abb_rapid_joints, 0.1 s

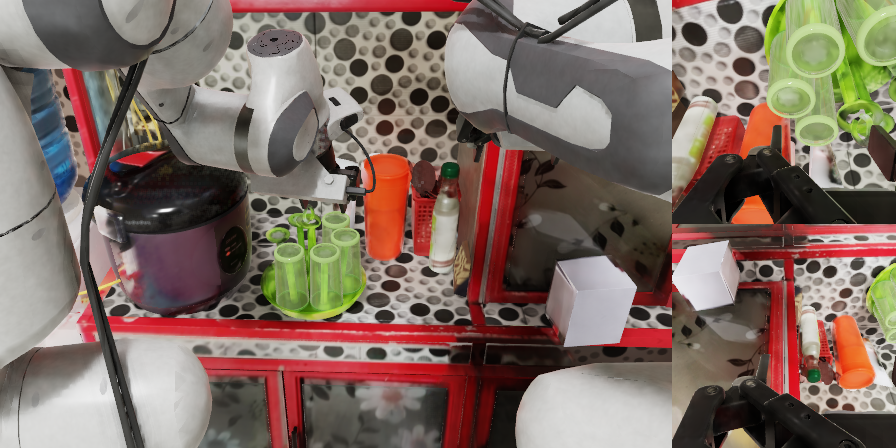R joints 3 -62 10 -160 5 127 8, 354 -177 407, 49 0 -87, 2 100 2, 87. L joints 12 1 -30 -140 1 165 -7, 558 71 215, 39 -12 -91, 23 97 -3, 64. Camera -308 -6 738, 84 6 -54, 5 -100 -2
T_ROB_R: MoveAbsJ [2.5,-61.7,10.1,-159.8,4.8,127.3,7.8], vmax, fine, tool0;
T_ROB_R: g_MoveTo 87.2;
T_ROB_L: MoveAbsJ [11.7,0.9,-29.6,-139.6,0.6,165.1,-6.7], vmax, fine, tool0;
T_ROB_L: g_MoveTo 64.2;

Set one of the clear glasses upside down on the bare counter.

T_ROB_L: MoveAbsJ [10.9,-1.1,-29.8,-141.8,-19.3,165.9,23.9], vmax, fine, tool0;
T_ROB_L: g_MoveTo 63.8;
